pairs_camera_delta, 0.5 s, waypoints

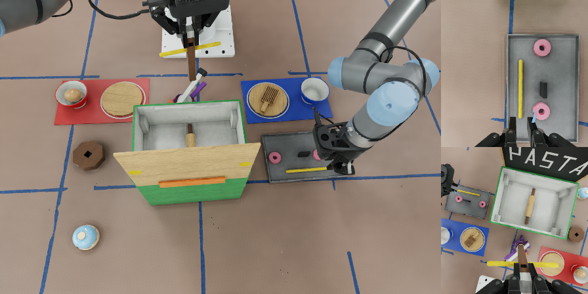R -60 -214 563, -5 41 91, -95 26 -17, 17. L 315 43 817, -4 41 91, -9 -91 41, 22. Camera 810, 4 -41 -91

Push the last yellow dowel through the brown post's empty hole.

R: grip=-17 | L: position x=-5 y=+20 z=+43 rotation rx=+0.0 ry=-0.1 rz=+0.1 grip=-2
